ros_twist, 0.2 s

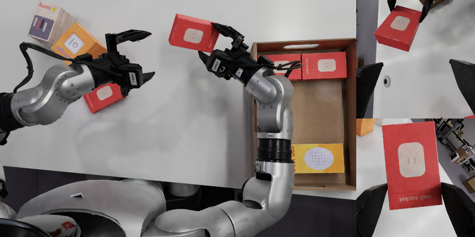R 350 -177 124, 67 67 -33, 71 -45 54, 58. L 313 -62 156, 42 -66 -62, -79 6 -61, 77. Camera 147 -198 740, 7 13 -99, 1 -99 -13

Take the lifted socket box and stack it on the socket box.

right_twist: {linear: {x: -0.023, y: 0.090, z: -0.002}, angular: {x: -0.52, y: -0.09, z: 0.96}}
right_gripper: {position: 0.040}
left_twist: {linear: {x: 0.022, y: -0.037, z: -0.022}, angular: {x: 0.03, y: -0.05, z: -0.02}}
left_gripper: {position: 0.078}
